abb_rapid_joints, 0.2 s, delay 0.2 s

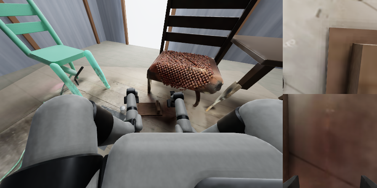R joints 4 -6 6 -97 -28 70 -23, 546 -221 33, 40 0 -92, 1 -100 1, 50. L joints -3 -21 10 -82 -26 63 -6, 587 152 35, 41 3 -91, 8 -100 0, 88. Torso joints 46. Base. Camera 61 60 683, 70 0 -72, 0 -100 0
T_ROB_R: MoveAbsJ [3.8,-5.6,5.7,-97.5,-27.5,69.9,-22.9], vmax, fine, tool0;
T_ROB_R: g_MoveTo 50.2;
T_ROB_L: MoveAbsJ [-2.5,-20.7,10.2,-82.0,-25.6,62.9,-5.9], vmax, fine, tool0;
T_ROB_L: g_MoveTo 88.2;
Set_torso [46.0];
Set_base [0.0,0.0,0.0];

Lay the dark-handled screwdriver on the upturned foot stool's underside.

T_ROB_R: MoveAbsJ [4.8,1.4,8.8,-97.9,-26.0,68.4,-28.2], vmax, fine, tool0;
T_ROB_R: g_MoveTo 50.6;
T_ROB_L: MoveAbsJ [-1.0,-17.2,10.7,-86.5,-25.1,66.3,-8.7], vmax, fine, tool0;
T_ROB_L: g_MoveTo 88.6;
